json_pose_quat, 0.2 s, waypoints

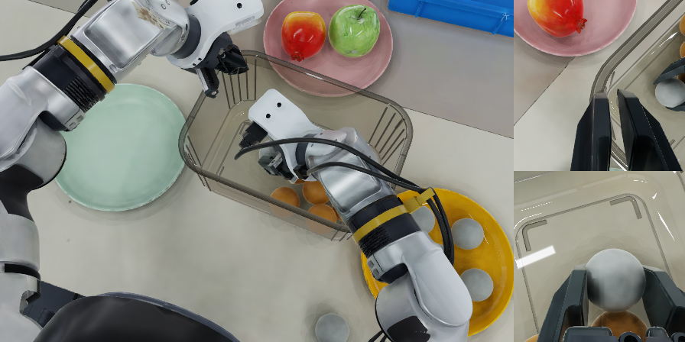R 351 35 17, 20 54 -82, 93 -36 -1, 34. L 414 97 122, 38 -46 -80, -75 -66 1, 7. Camera 68 -43 695, 35 12 -93, 33 -94 0
{"right": {"position": [0.351, 0.035, 0.017], "rotation": [0.176, -0.788, -0.536, -0.247], "gripper": 0.034}, "left": {"position": [0.414, 0.097, 0.122], "rotation": [0.135, 0.865, -0.392, 0.284], "gripper": 0.007}}

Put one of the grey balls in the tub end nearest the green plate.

{"right": {"position": [0.353, 0.035, 0.018], "rotation": [0.171, -0.788, -0.537, -0.249], "gripper": 0.023}, "left": {"gripper": 0.000}}
